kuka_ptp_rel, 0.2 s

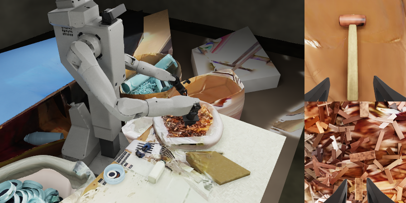R joints -57 -25 74 68 10 -9 81, 621 -33 59, -20 21 -96, 86 50 -7, 26. L joints -13 31 8 -79 60 32 -30, 449 611 -126, 43 35 -83, 64 -77 0, 59. Camera 886 -1454 1222, -28 78 -56, 94 34 0

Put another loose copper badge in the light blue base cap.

R: PTP_REL {A1 0.30, A2 0.45, A3 0.14, A4 -0.82, A5 -0.02, A6 0.69, A7 -0.15}
R: GRIP(0.0)
L: GRIP(59.7)
